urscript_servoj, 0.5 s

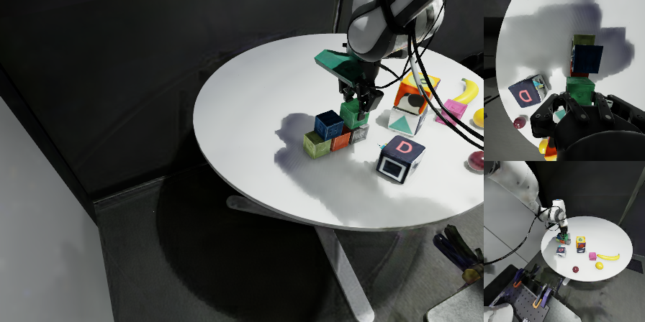R joints 2 49 1 -96 -2 144 94, 657 28 108, -4 -1 -100, 100 0 -4, 49. Camera 149 559 649, 65 -25 -72, -43 -90 -7
servoj([0.0310, 0.8614, 0.0127, -1.6797, -0.0334, 2.5077, 1.6493])
rq_move(115)

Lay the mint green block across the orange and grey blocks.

servoj([0.0414, 0.8878, 0.0121, -1.6605, -0.0268, 2.5429, 1.6709])
rq_move(232)
